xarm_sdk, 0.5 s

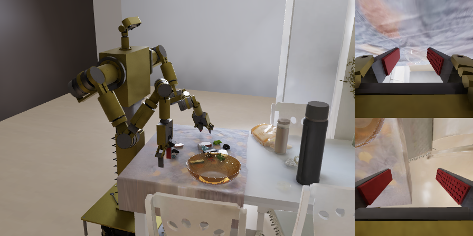R 409 -438 137, 0 -1 -100, -1 -100 1, 83. L 410 271 25, 4 64 -77, -100 5 0, 56. Camera 939 -1744 871, -32 88 -34, 94 34 0
right.set_servo_cartesian([409.1, -438.5, 136.9, 179.3, 0.0, -0.7])
right.set_gripper_position(850)
left.set_servo_cartesian([409.5, 270.8, 24.8, -179.9, 39.6, -93.0])
left.set_gripper_position(574)

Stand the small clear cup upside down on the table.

right.set_servo_cartesian([408.9, -438.4, 136.7, 179.3, 0.0, -0.7])
left.set_servo_cartesian([410.4, 272.0, 26.4, -179.7, 19.4, -92.9])
left.set_gripper_position(590)
